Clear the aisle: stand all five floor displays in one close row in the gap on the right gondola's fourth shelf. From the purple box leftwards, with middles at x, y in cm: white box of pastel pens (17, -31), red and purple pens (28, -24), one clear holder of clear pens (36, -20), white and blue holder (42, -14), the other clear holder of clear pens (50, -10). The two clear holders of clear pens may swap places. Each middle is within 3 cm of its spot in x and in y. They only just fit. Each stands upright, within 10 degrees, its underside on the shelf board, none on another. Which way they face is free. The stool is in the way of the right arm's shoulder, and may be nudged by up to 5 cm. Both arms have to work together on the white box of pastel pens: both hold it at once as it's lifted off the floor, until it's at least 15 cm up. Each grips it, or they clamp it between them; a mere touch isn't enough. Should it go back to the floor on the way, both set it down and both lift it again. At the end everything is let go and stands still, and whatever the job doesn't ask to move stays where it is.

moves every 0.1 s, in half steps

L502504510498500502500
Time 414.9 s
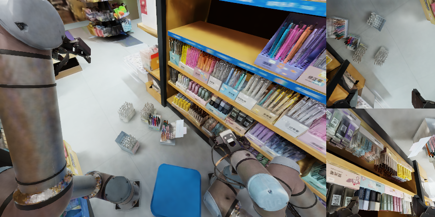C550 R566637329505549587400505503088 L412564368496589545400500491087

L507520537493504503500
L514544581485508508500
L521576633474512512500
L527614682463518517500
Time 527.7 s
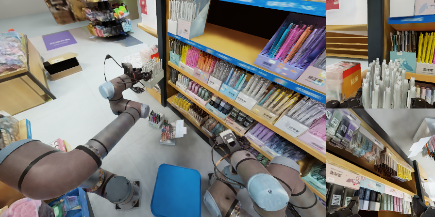C550 R566637329505549587400505503088 L473608426557516581582500442067

L559362454502526498490
L568348448502526498490
L555376458502520498490
L559370454502520498490
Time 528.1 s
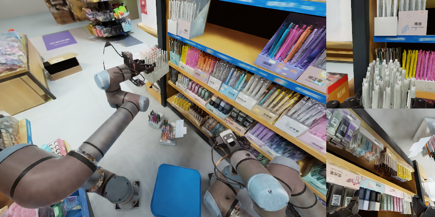C550 R566637329505549587400505503088 L480594422564516575576500435067

L564366451502520500490
L573352446502522500490
L582342441500522500490
L564374451500516500490
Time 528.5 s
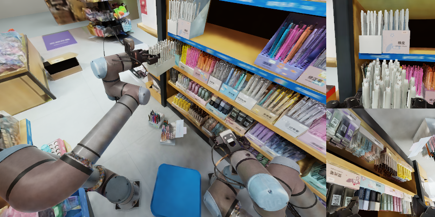C550 R566637329505549587400505503088 L489576416571516569570500429067

L568372450500516498490
L574370448500514498490
L583358446502514498490
L593350443502512500490
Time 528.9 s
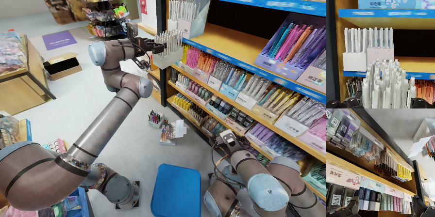C550 R566637329505549587400505503088 L497563411574516565566500425067

L574382454502508500490
L577382455500506500490
L583380456
L596368452
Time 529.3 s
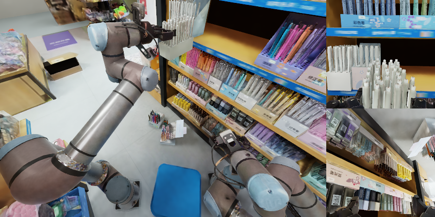C550 R566637329505549587400505503088 L508546405577516562563500422067

L579394461
L555424472
L531454482
L514474490
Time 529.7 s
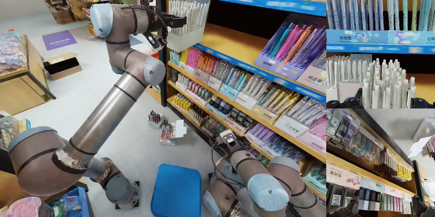C550 R566637329505549587400505503088 L516536401577516562563500422067

L505486495
L501492496
L500494498
hold
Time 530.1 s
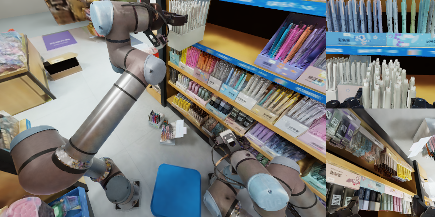C550 R566637329505549587400505503088 L517535401577516562563500422067

hold
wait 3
L506502503497502504490
L514500504495502509490
L523500511495502509490
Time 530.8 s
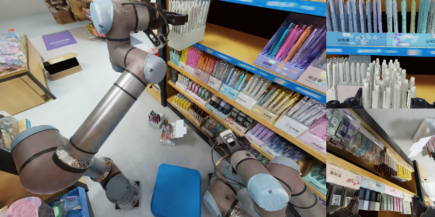C550 R566637329505549587400505503088 L517535401577517562563500422067

L530500517495502507490
L535500523
L538502528
L538502528
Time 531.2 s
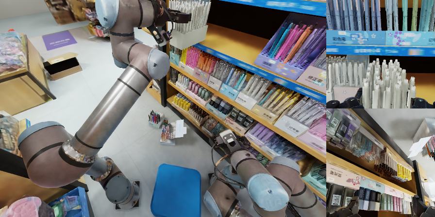C550 R566637329505549587400505503088 L521535404577520561562500422067

L540502530
L533502523
L533502523
L533502525
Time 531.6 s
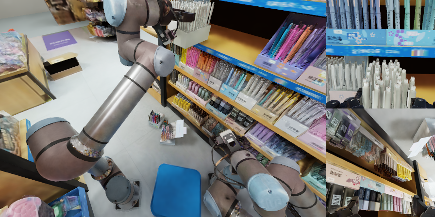C550 R566637329505549587400505503088 L525535407577520561562500421067

L535500525
L536500528
L538500530
L540500530
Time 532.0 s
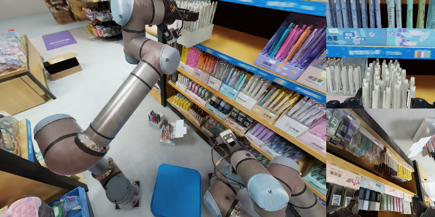C550 R566637329505549587400505503088 L529535410577520561562500421067

L533500523
L533502523
L533502523
L535502525
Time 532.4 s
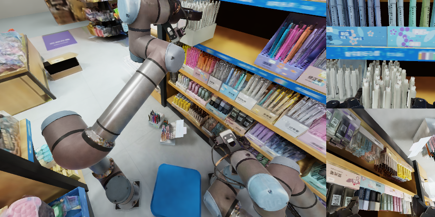C550 R566637329505549587400505503088 L533536413577520561562500421067

L536502528
L538500530
L540500530
L533500525
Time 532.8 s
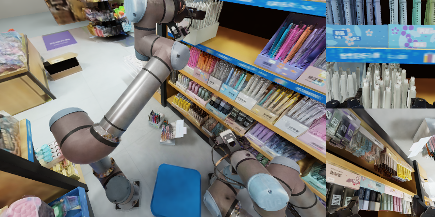C550 R566637329505549587400505503088 L538536417577520561562500421067

L533502525
L533502525
L535502525
L536502528
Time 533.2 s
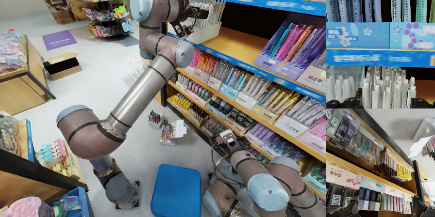C550 R566637329505549587400505503088 L541536419577520561562500421067

L538502528
L540502530
L533502523
L528504526
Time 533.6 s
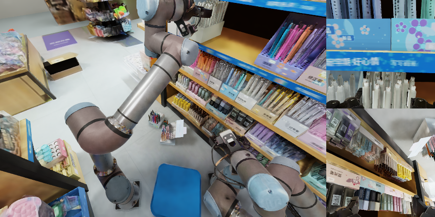C550 R566637329505549587400505503088 L546536423577520561562500421067

L524508532
L519508533
L514510528
L507510519
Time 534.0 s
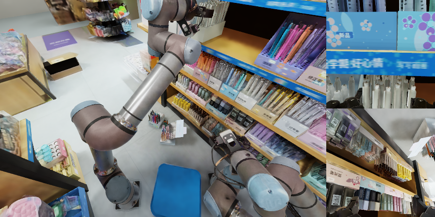C550 R566637329505549587400505503088 L549537427577520561562500421067

L504506511500500500514
L501504504500500500507
L502502502500500500507
L502502502500500500507
